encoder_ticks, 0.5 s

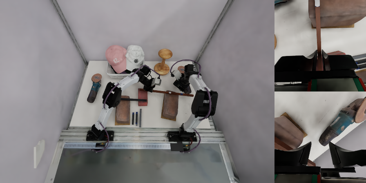R joints -5 100 76 -44 -5 -54, 385 -351 99, 38 5 -93, 72 -65 26, 66. L joints -39 134 116 -48 40 54, 355 -93 87, -15 -71 -69, -98 21 1, 14. Camera -178 15 964, 51 2 -86, 1 -100 -1
1990,3186,2910,1545,1994,1434,66,1600,3567,3366,1500,2506,2659,14

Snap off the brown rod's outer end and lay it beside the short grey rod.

1908,3152,2993,1245,1900,1112,52,1599,3564,3353,1504,2496,2658,0
